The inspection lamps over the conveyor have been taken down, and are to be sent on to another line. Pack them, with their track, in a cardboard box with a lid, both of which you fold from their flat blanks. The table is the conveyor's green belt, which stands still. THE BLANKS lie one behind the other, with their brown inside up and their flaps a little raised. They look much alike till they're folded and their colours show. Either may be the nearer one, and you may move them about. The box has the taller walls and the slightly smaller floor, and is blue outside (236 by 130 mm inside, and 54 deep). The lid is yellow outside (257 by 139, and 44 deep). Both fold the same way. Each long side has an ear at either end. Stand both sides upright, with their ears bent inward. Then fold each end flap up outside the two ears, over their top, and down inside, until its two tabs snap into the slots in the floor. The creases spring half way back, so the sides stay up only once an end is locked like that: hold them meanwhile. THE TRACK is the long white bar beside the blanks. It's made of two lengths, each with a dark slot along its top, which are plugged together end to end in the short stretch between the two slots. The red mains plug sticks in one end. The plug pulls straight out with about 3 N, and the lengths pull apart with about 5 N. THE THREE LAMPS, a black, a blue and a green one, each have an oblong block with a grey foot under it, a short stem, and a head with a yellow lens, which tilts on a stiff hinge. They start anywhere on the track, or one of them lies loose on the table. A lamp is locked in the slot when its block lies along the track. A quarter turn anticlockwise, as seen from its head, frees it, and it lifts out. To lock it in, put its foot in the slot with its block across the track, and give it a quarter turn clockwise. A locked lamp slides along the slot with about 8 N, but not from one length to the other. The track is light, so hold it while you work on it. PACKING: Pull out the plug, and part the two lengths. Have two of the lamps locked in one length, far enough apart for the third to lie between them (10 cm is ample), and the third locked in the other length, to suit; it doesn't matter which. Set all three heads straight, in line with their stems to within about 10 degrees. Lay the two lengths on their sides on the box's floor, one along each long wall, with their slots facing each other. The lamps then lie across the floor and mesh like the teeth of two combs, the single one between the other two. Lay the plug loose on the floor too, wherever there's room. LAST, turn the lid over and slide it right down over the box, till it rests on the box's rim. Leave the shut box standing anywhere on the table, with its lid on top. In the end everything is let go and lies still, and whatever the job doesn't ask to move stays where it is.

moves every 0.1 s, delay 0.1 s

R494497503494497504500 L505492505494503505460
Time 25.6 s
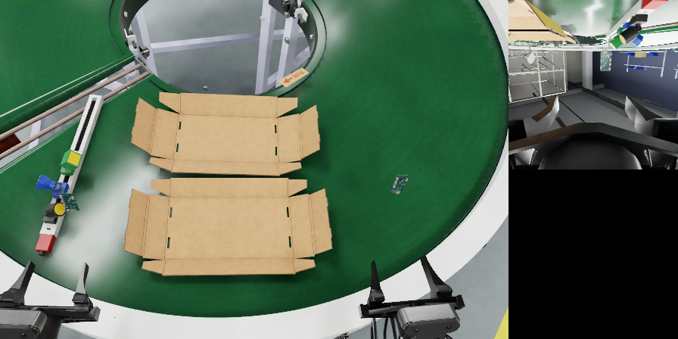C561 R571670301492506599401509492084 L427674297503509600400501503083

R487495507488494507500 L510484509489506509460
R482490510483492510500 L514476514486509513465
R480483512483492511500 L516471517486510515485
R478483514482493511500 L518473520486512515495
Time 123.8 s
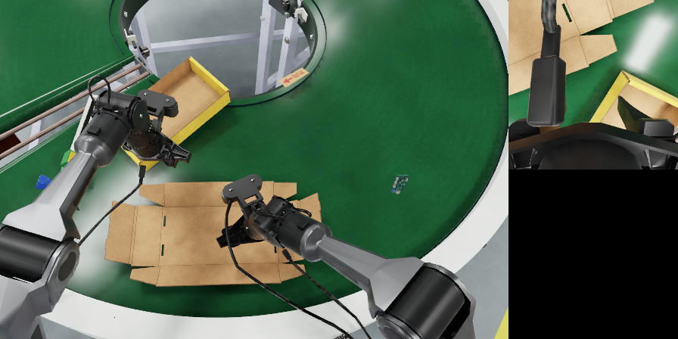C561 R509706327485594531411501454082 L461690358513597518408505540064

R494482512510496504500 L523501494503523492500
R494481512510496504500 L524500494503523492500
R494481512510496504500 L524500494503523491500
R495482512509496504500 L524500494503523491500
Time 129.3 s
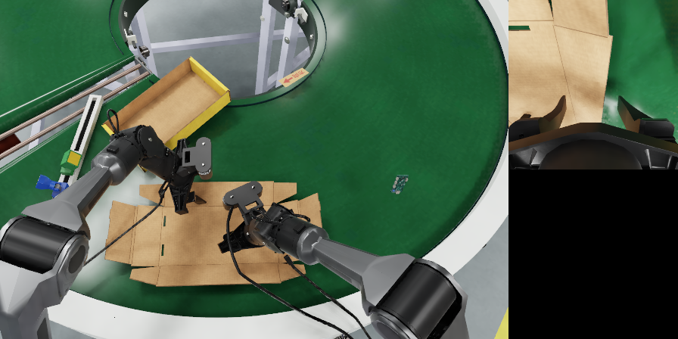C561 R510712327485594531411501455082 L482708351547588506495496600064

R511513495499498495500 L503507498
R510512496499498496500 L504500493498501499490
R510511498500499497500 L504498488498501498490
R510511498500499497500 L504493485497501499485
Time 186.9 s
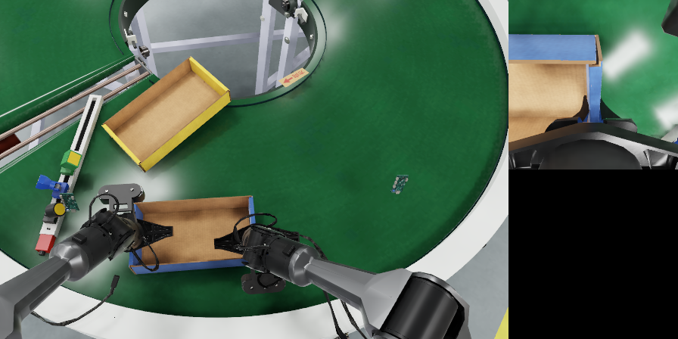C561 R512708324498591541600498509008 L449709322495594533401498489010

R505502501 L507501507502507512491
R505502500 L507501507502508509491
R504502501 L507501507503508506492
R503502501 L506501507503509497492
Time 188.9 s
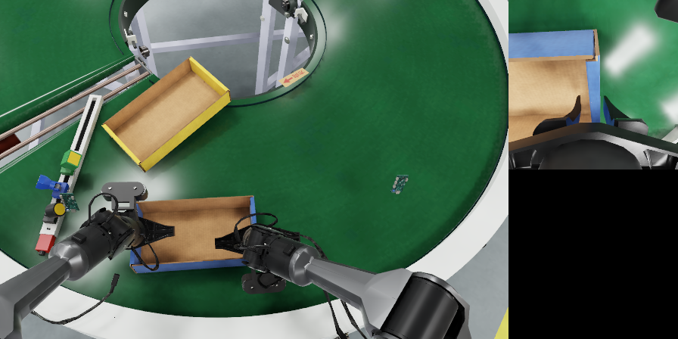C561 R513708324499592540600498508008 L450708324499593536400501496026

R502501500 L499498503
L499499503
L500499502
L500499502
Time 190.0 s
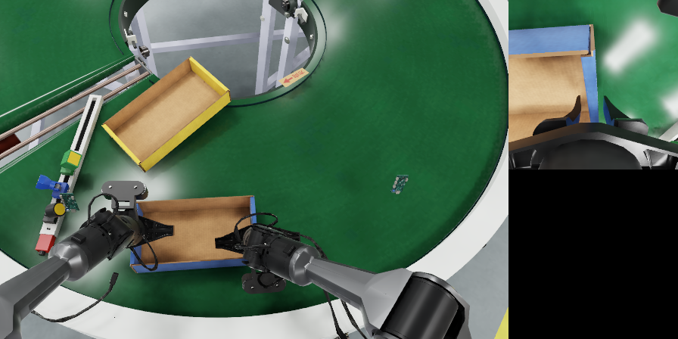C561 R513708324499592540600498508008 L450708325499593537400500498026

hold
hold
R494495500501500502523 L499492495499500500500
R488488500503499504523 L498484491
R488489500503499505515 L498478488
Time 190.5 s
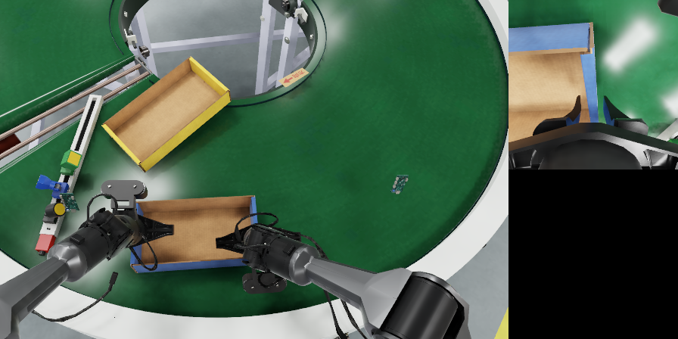C561 R515709324502592539600496506029 L450705325499592538400500498026

R484488501503497506500 L499475486
R483479498504496506500 L501473487
R483470494504496506500 L502472488
R483463491504496506500 L494471487499501501524
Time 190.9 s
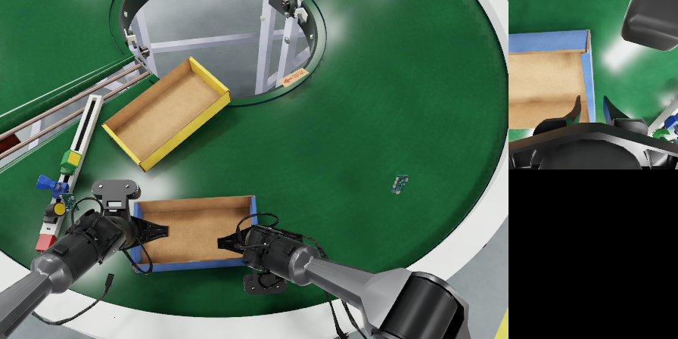C561 R515707322502592539600495505030 L449697321499592538400500497026

R483460490504496506500 L485471485499502500524
R483459490504496507500 L475474486502504498512
R483459490504496507500 L470478489505505497500
R483459491504495506500 L464488493504504498500
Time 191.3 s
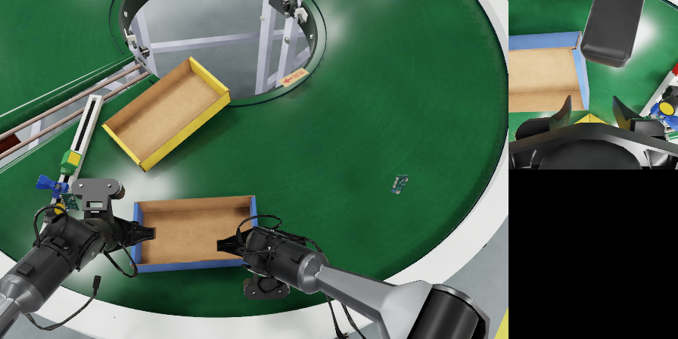C561 R515699319502592539600496504030 L442686316502591542400503499050

R484459491504495506500 L462497496503503499500
R487464494504495506500 L461501500503501500500
R490469498504495506500 L461502502504500500500
R489476501504495506500 L476501504503501499500
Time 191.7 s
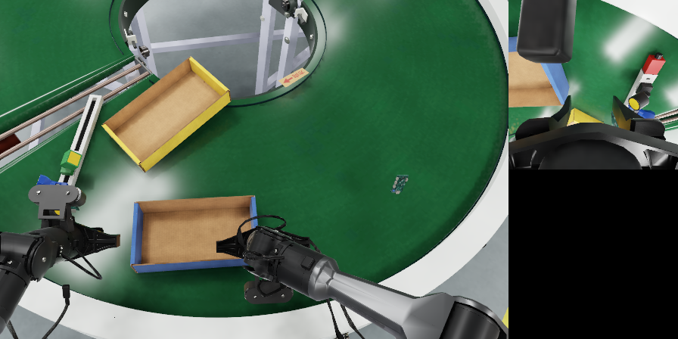C561 R515691316502592538600496505030 L428685314502589545400503500050

R497481502505502509500 L475501505504500500500
R506484504505509512500 L470502506505499500500
R504486504505508511500 L477502506504499500500
R505487505504510512500 L476506508
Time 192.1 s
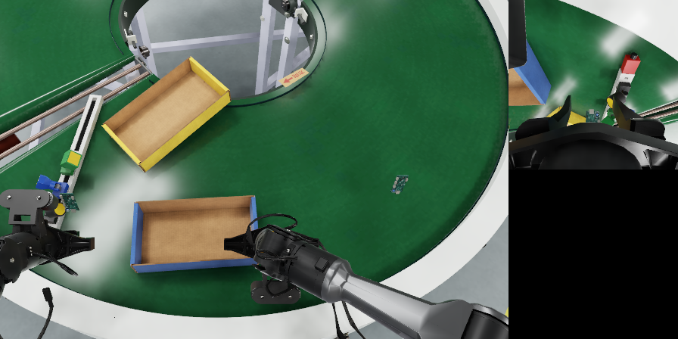C561 R521689315503592538600499496030 L418686313500587549400501499050

R508488505504512513500 L472509510501500500500
R512488505505516515500 L470518515498503499500
R513488506505517516500 L472526518496505498500
R502483501505515519500 L477530523497507497500
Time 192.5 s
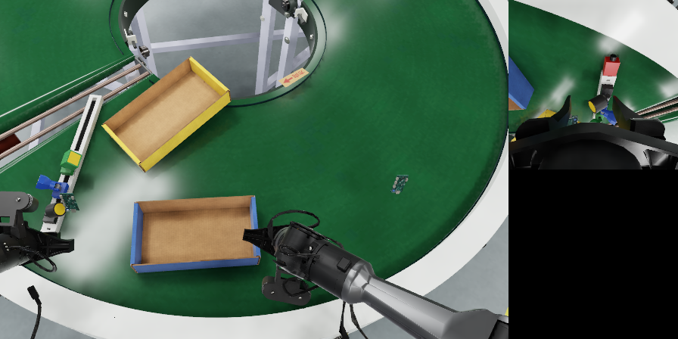C561 R529689315504593537597506476030 L409691314501589546400500502050

R490478496504513522500 L480529526498507497500
R477476493503511525500 L488519521500504497500
R470476493501511526500 L495508515501501498500
R463481497499512525500 L499501510502499497500
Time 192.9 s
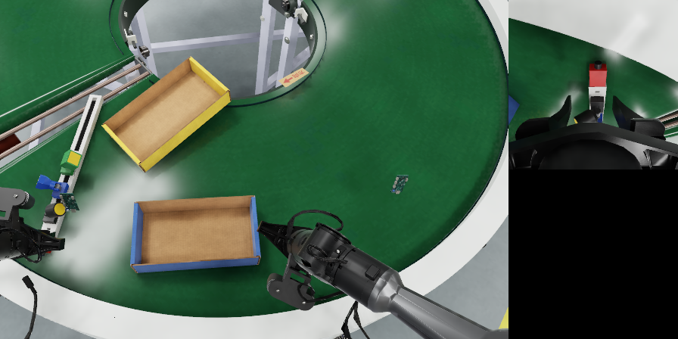C561 R530685311494594535589521459030 L404699318505590543400501510050

R458485501497513524500 L501499509502499497500
R454485505496514523500 L501499508502499497500
R452487506495514523500 L501499508501498497500
R452488506494514522500 L501499508501498497500
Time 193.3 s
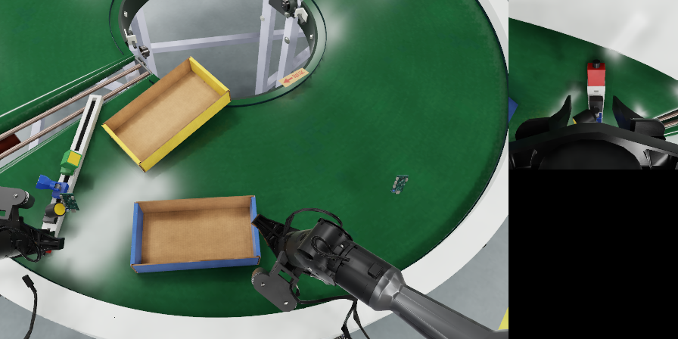C561 R522684309484595527576530441030 L403698318505590544400500510050

R452488506494514522500 L501499507501498496500
R452487506494515522500 L501500507501498497500
R452487506493516522500 L502500507501498497500
R451486506493516521500 L502500507501498496500
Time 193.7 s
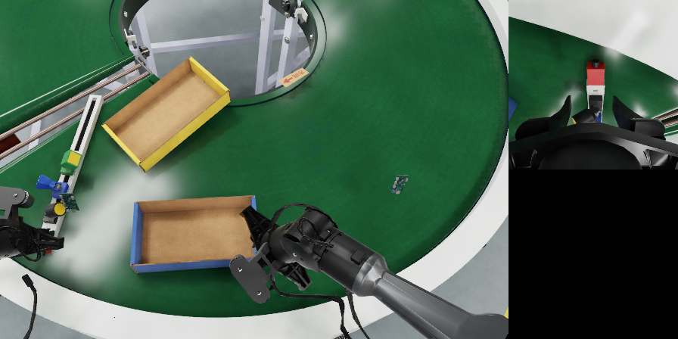C561 R513685308476595518560529425030 L403698319505590544400500510050

R450485507492516521500 L501500507501498497500
R451484506492516521500 L502500506501498497500
R451483505491516521500 L502500507501498496500
R455485504490517520500 L501500506501499497500
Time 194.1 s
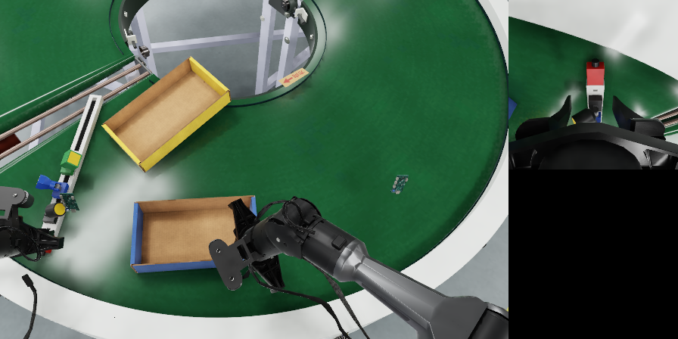C561 R503685307468594510542523412030 L403698319505590544400500510050

R457488504490517518500 L500500506
R462493505490516515500 L501500506501499498500
R466494506491515513500 L501500506
R470493506493512512500 L501499506
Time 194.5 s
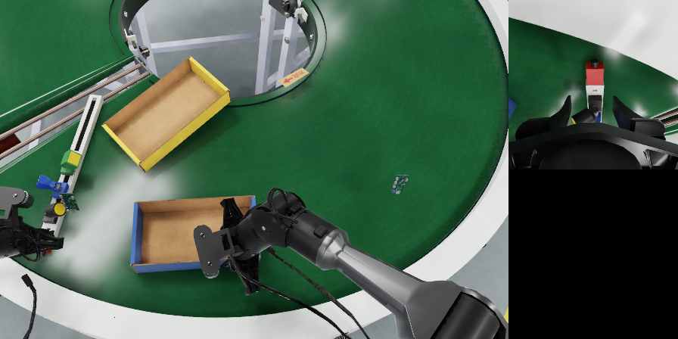C561 R496689306463593501526511404030 L403698319504590544401500510050

R474492506495511511500 L500499506
R477491506496509510500 L500500505501499498500
R478490506497508510500 L500500506
R478489506498508510500 L500499506
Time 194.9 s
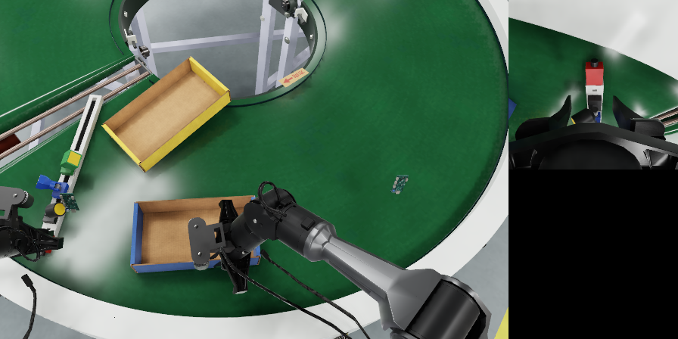C561 R494692306462593496517502402030 L403698319504590544401500510050

R479489505498508509500 L500499505501499499500
R479489505498508509500 L500500505
R480486505500506509500 L501500506
R481483505501504509500 L501499506
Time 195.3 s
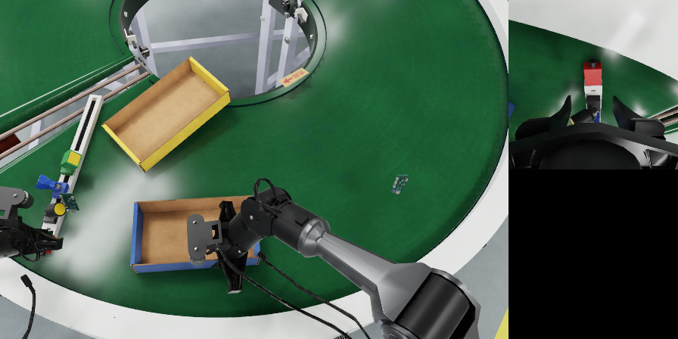C561 R493695306462592493512497401030 L402698319503590544401498511050

R482481505503503509500 L501499505501498498500
R482481505503503509500 L502499505501498497500
R482482505504503509500 L502499505501499497500
R482482505503503509500 L502499506501499497500
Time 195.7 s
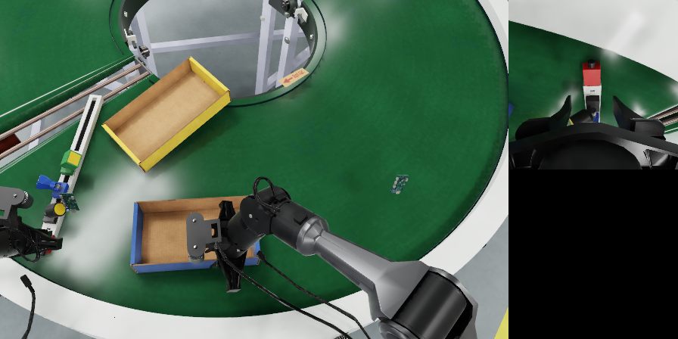C561 R492694306462592493511497401030 L402698319503590544401498510050

R482481504503503509500 L502499506501499497500
R483482504503503509500 L502499506501499497500
R482481504504503509500 L502499506501498497500
R483481504504503509500 L503499506501499497500
R483482504503503508500 L502499506501499497500
R483482504503502508500 L502499506501499497500
R483482504503502509500 L502499506501498497500
R483481504504502509500 L502499505501498497500
R483481504504502509500 L502499505501498497500
R483482504504502508500 L502499506501499497500
R483482504504502508500 L502499506501499497500
R483482504504502508500 L502499505501499497500
R483482504504502509500 L502499506501498497500
R483482504504502509500 L503499506501499497500
R483482504504502508500 L503499506501499497500
R483482503503502508500 L502499506501499497500
R483482503504502508500 L502499505501498497500
R483482504504502508500 L502499505501498497500
R483482504504502509500 L502499506501498497500
R477489504504502510500 L502499506501499497500
R470497505505503511500 L502499505501499497500
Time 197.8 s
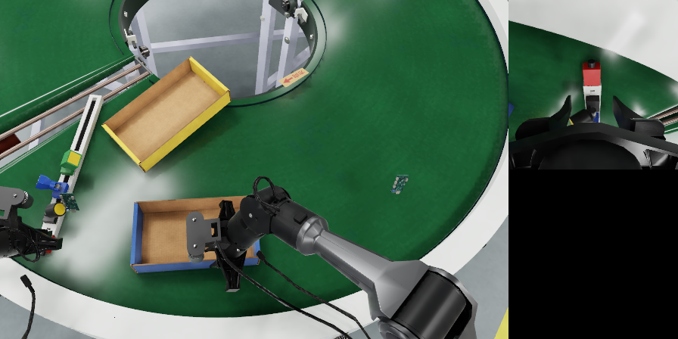C561 R492695306461592492510496401030 L402698319503590544401498510050

R464503505506503512500 L502499505501499497500
R461506506507504513500 L502499506501499497500
R459505507507504514500 L503499506501499497500
R458503508507504513500 L503499506501499497500
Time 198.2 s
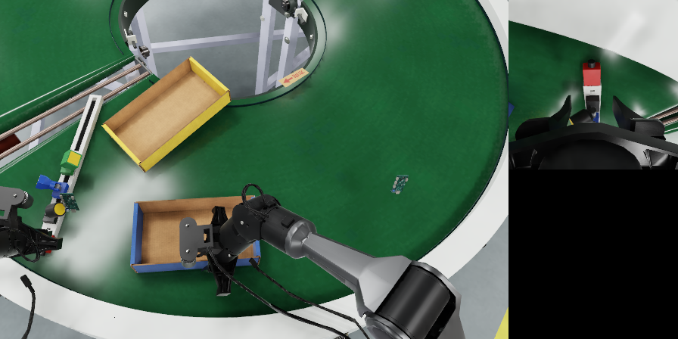C561 R486702306458590493509497400030 L402698319503590544401498510050

R466494508507504512470 L502499506501499497500
R473486508507503511470 L502499506501498497500
R478480508506503510486 L502499506501499497500
R481479507506503509500 L502499506501498497500
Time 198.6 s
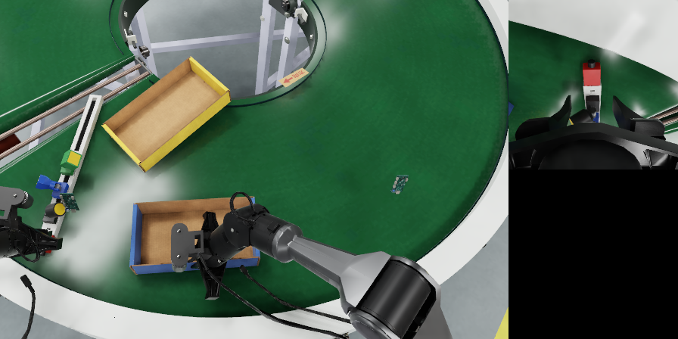C561 R482706306456589494509498400003 L402698319503590544401498510050

R481480507506503509500 L502499506501499497500
R481480507506503509500 L502499505501498497500
R481472508506510510499 L502499505501499497500
R480463510506518510499 L502499506501499497500
R481458516505524511499 L502499506501499497500
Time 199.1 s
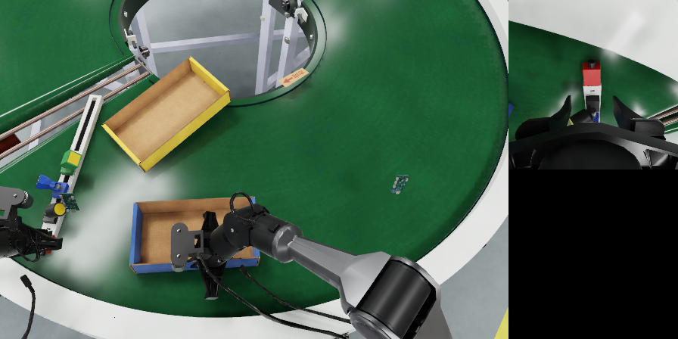C561 R482706306456590497502498400003 L402698319503590544401498510050

R481455522506526512499 L503499506501499497500
R481457528507526513499 L503499506501499497500
R480458533508526513499 L502499506501498497500
R479459535509525514499 L502499506501498497500
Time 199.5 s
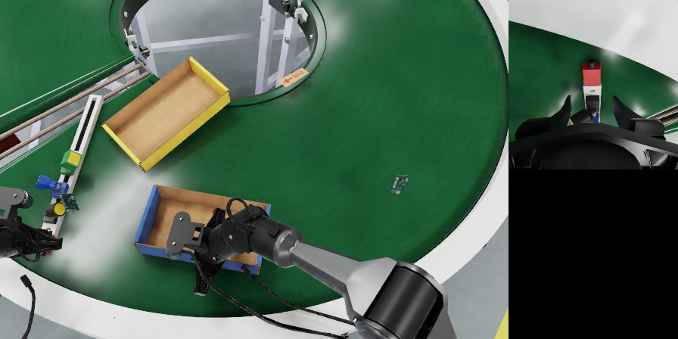C561 R482703311458591507476497403003 L402698319503590544401498510050

R479460536509524514499 L502499505501499497500
R478462535509524514499 L502499506501499497500
R478463535509524514499 L502499506501499497500
R478464534509523514499 L503499506501499497500
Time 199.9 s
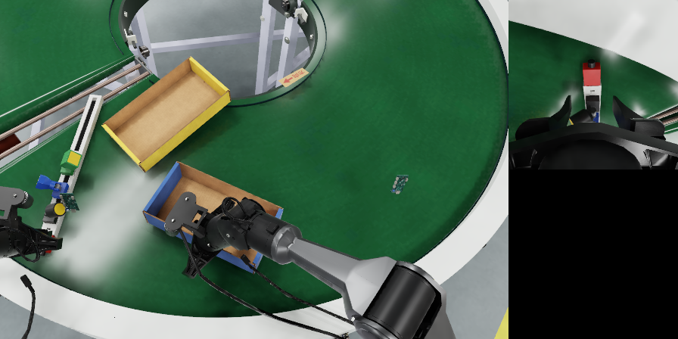C561 R483701319462591519450498413003 L402698319503590544401498510050

R477464534509522514499 L502499506501499497500
R476463533509521514499 L502499505501498497500
R477463531508521514499 L502499505501498497500
R478464530507520513499 L502499506501498497500
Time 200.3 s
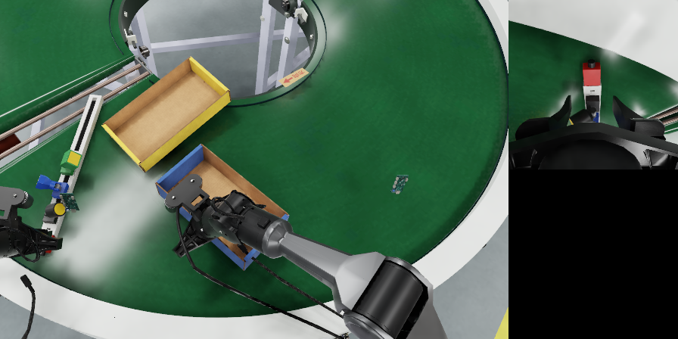C561 R482700328469590530429499430003 L402698319503590544401498510050

R479464529507520513499 L502499506501499497500
R480464529508520512499 L502499506501499497500
R480463529508520512499 L502499505501499497500
R480463530508520512499 L502499506501498497500
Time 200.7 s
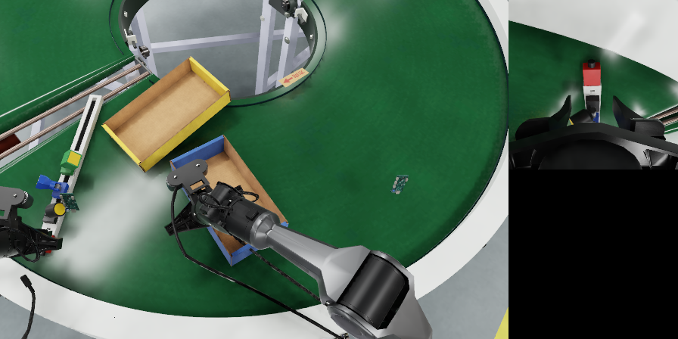C561 R482700336478590537413499451003 L402698319503590544401498510050

R480463529508519511499 L503499506501499497500
R482462529509519511499 L502499506501499497500
R483461529509519511499 L502499505501499497500
R484460530509519511499 L502499506501498497500
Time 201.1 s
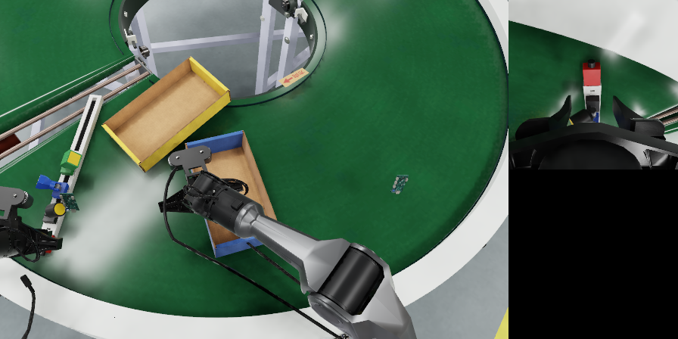C561 R482700343489590542403499476003 L402698319503590544401498510050

R485460531509519510499 L503499506501499497500
R486468535510513509499 L502499506501499497500
R486475540511506509499 L502499505501499497500
R486478531510500509499 L502499506501498497500
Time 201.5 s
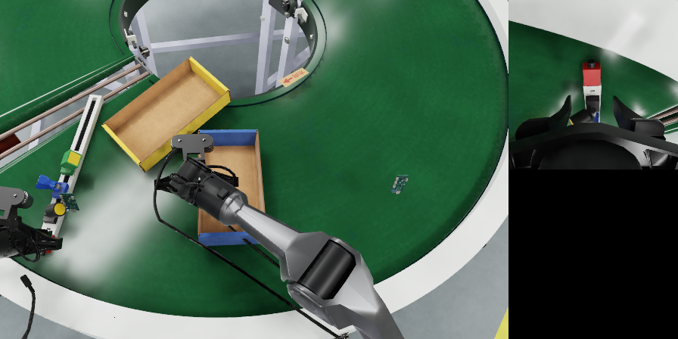C561 R481702352497590543400499496003 L402698319503590544401498510050

R486475520510498508499 L502499506501499497500
R484471511510496508499 L502499506501499497500
R480469508511496509499 L502499506501499497500
R479466509511495509529 L503499506501499497500
